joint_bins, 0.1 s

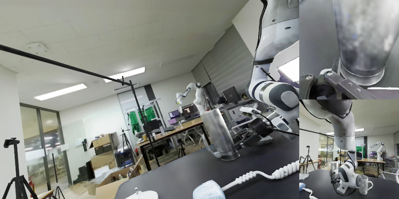R joints -32 60 24 -103 79 130 24, 642 98 43, 38 86 -34, 91 -41 0, 89. Camera 21 411 263, 98 -3 21, 5 -94 -34

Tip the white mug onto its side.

125 124 126 125 126 125 128 255
